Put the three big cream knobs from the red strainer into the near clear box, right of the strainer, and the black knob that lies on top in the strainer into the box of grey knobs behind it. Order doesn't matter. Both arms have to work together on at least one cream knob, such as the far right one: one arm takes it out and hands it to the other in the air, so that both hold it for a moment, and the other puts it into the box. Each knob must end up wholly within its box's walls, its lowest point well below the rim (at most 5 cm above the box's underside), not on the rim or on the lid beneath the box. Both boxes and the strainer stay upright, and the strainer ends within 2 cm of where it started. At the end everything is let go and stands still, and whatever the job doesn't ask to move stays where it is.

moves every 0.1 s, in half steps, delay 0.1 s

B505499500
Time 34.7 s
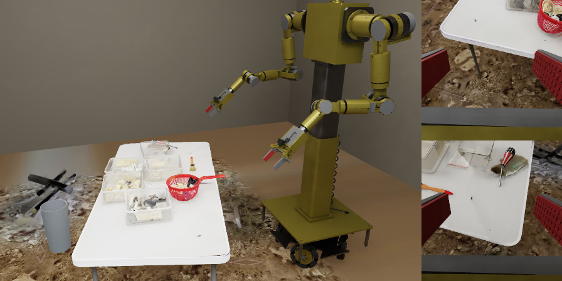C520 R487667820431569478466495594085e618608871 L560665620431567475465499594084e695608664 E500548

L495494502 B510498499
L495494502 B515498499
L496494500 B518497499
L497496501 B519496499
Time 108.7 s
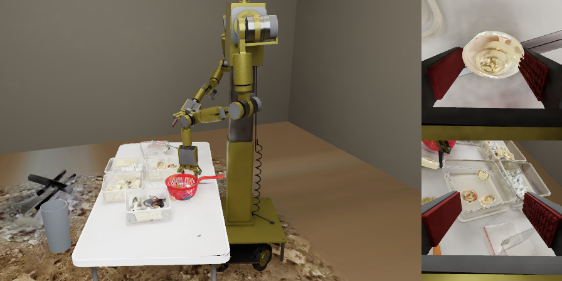C520 R448671761459556427409467525067e515598891 L471721690503598517598500479058e529607637 E500548

L502500500500500500492
L500500500500500500495
L500498500500500500506
L500494500
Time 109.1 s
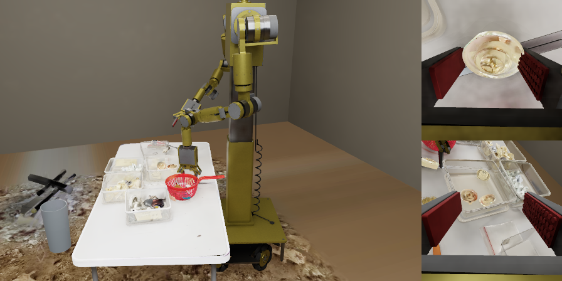C520 R448671761459556427409467525067e515598891 L471721690503598517598500479058e529607637 E500548

L500488500
L500484502
L500492500
hold
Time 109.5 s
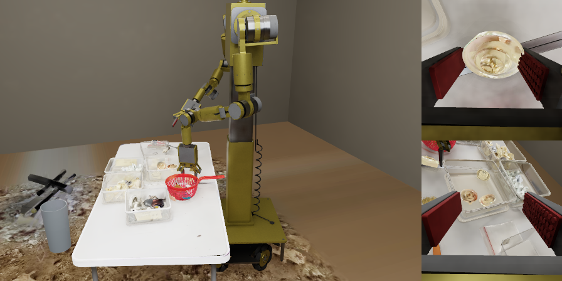C520 R448671761459556427409467525067e515598891 L470718690503598517598500479058e529607637 E500548

hold
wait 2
L496486504e498500500
L489450509502496498500e498500498
L483414513502492498500e498500498
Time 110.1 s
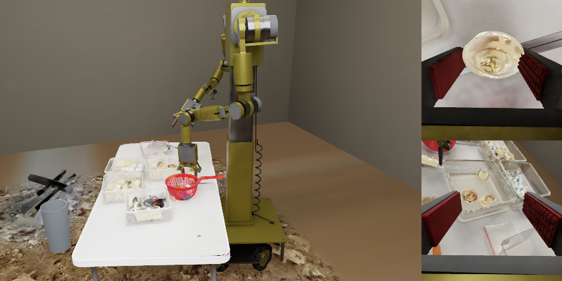C520 R448671761459556427409467525067e515598891 L470714691504598517598499480058e529607637 E500548

L483396513502492500500e500500496
L485402507502494500500e500500496
L492438503e500500498
L496474502e502500498
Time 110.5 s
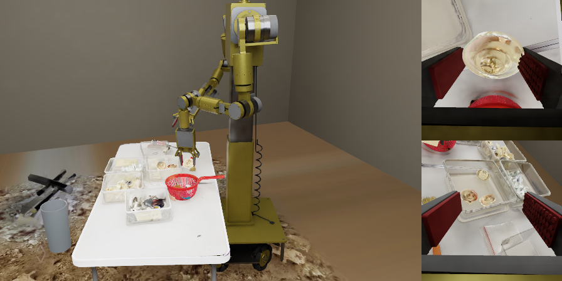C520 R448671761459556427409467525067e515598891 L468695693504598518599499484058e529607636 E500548

L498494500
hold
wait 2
L487502509502492500500e496500504
L456504529506476500500e475496516
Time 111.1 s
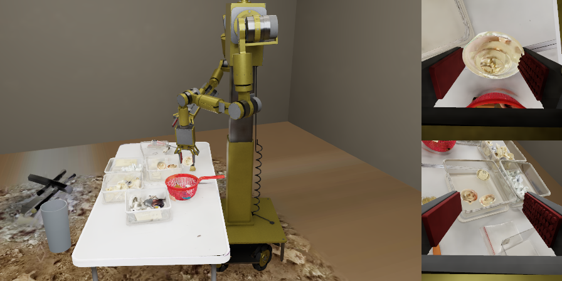C520 R448671761459556427409467525067e515598891 L467695693503598519599499487058e527607638 E500548

L424502547510462499500e450492528
L408496557512456497500e437486536
L412492556512458495500e439484534
L441492538508474497500e458488523
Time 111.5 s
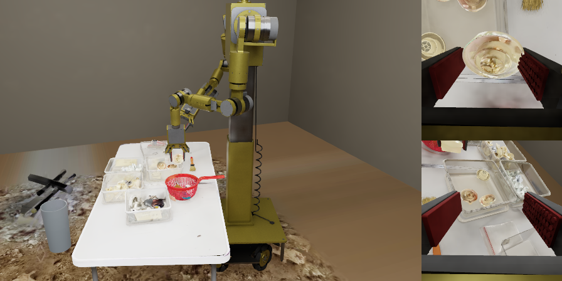C520 R448671761459556427409467525067e515598891 L449695704498596527598497518058e519605642 E500548

L477498512502492500500e485494509
L496498502
hold
hold
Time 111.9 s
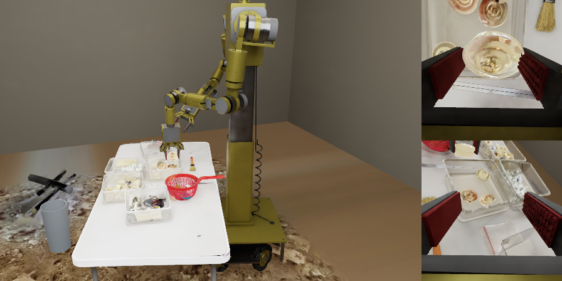C520 R448671761459556428409467525067e516598891 L446694706497596528598496521058e514604645 E500548

hold
L496510504502498500500e496498502
L489534509502496498500e487496509
L485562513502494498500e479492517
L483576513502492498500e475490518
L487578507500492498500e473488520
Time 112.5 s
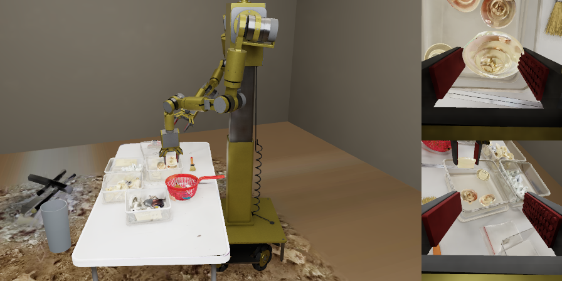C520 R448671761459556427409467525067e516598891 L444706709497595530596495526058e512603647 E500548

L490562501500494500500e477490516
L494538500e487494509
L498514500e494496504
hold
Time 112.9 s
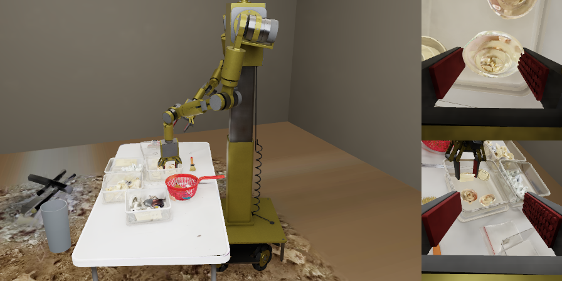C520 R448671761459556427409467525067e516598891 L442715709496595530596495529058e508601649 E500548

hold
hold
hold
L500498500500498500514
L500496500500498500512
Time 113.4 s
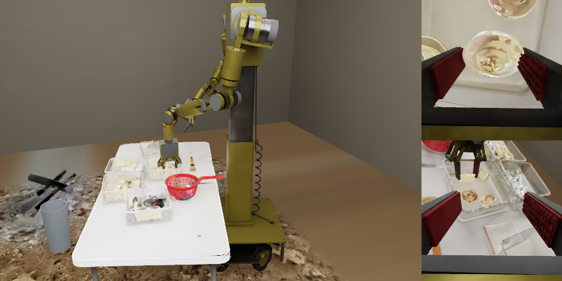C520 R448671761459556427409467525067e516598891 L442715709496595530595495530059e508601649 E500548

L500498500500500500510
hold
hold
hold
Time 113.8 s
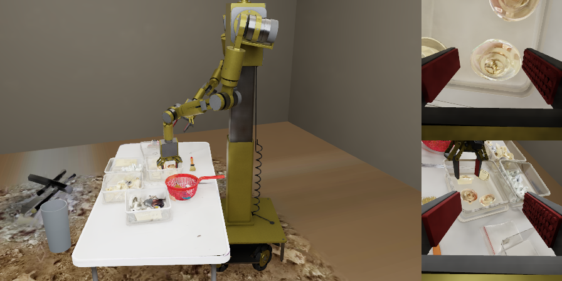C520 R448671761459556427409467525067e516598891 L441715709496595530595495530068e508601649 E500548

L500492500e502500498
L498474498e507502492
L496450494502500498500e513506487
L497430488e517506483
L497416480e522508477
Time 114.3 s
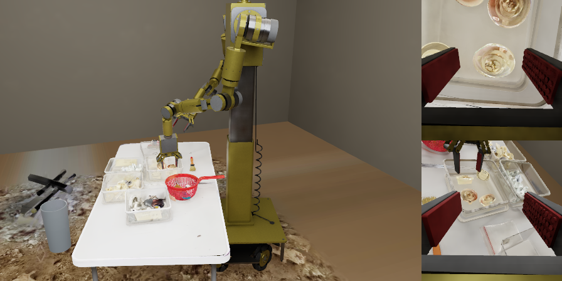C520 R448671761459556428409467525067e516598891 L441704709497595531596494529068e510602647 E500548

L500408474e524508478
L504412466e524508478
L506424466e519506479
L508440470500500502500e517504483
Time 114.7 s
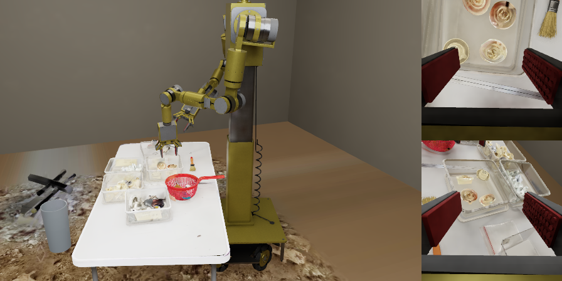C520 R448671761459556428409467525067e516598891 L442686702497595531596494529068e514603643 E500548

L507464480e511504491
L503488492e504502496
hold
hold
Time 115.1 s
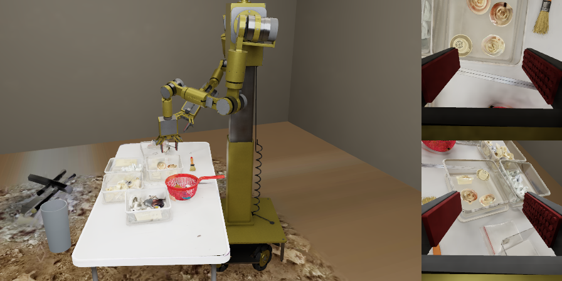C520 R448671761459556428409467525067e516598891 L443681700496595531596494529068e516604641 E500548

hold
hold
hold
hold
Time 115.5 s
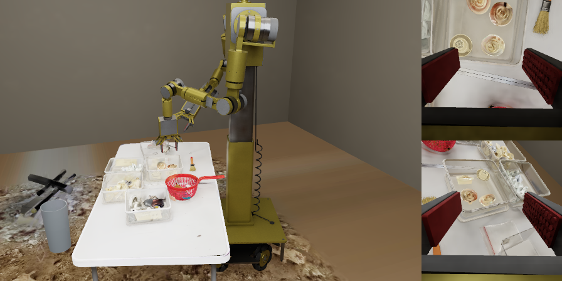C520 R448671761459556428409467525067e516598891 L443681700496595531596494529068e516604641 E500548

hold
hold
hold
hold
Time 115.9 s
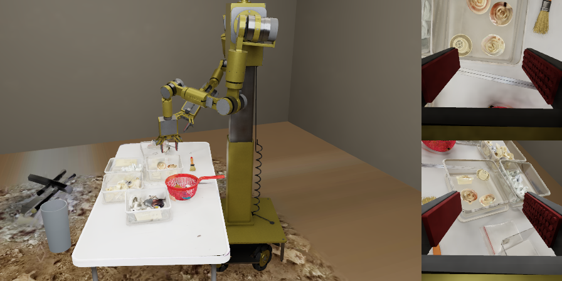C520 R448671761459556428409467525067e516598891 L443681700496595531596494529068e516604641 E500548

hold
hold
hold
hold
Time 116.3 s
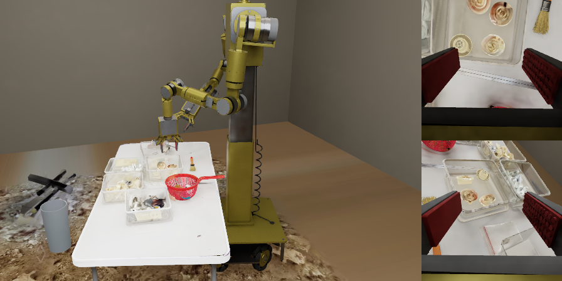C520 R448671761459556428409467525067e516598891 L443681700496595531596494529068e516604641 E500548

done
